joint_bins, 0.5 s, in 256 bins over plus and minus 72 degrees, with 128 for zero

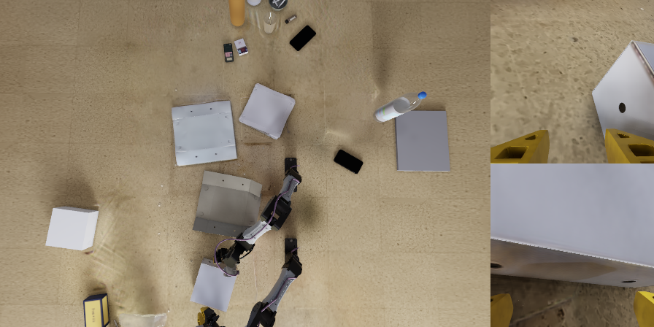R joints 51 130 89 6 -2 -37, 379 247 66, 49 65 -58, 85 -22 48, 75. L joints 44 150 126 -46 63 47, 491 510 59, 73 -53 -43, -41 -85 33, 36. Camera 264 -196 1237, 0 -8 -100, -100 -1 0

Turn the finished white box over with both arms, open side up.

128 133 129 132 128 128 202 128 127 120 137 128 127 96
